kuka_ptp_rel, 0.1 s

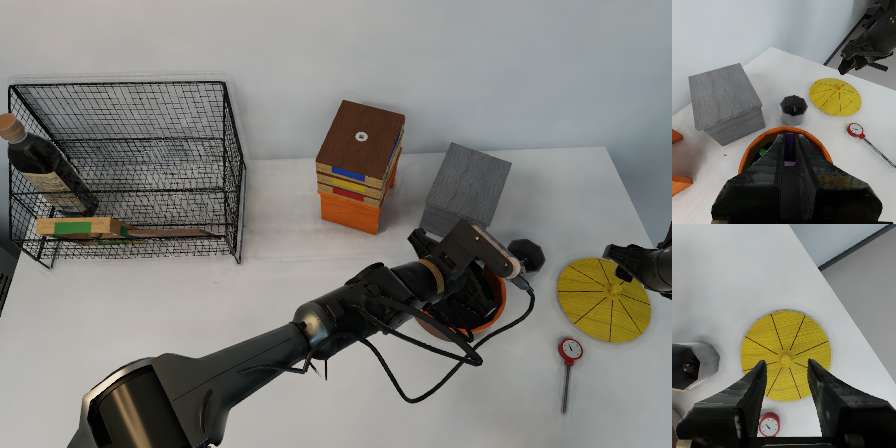R joints -32 89 -55 0 37 -1, 300 -476 112, 31 -19 -93, -51 -86 0, 40. L joints -59 114 -89 -4 12 1, 305 -199 185, 44 -69 -57, -84 -54 2, 9. Camera 25 15 792, 50 -3 -87, -5 -100 0

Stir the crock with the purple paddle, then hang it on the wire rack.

R: GRIP(39.7)
L: PTP_REL {A1 0.41, A2 0.03, A3 -0.96, A4 0.46, A5 2.19, A6 -0.55}
L: GRIP(0.0)
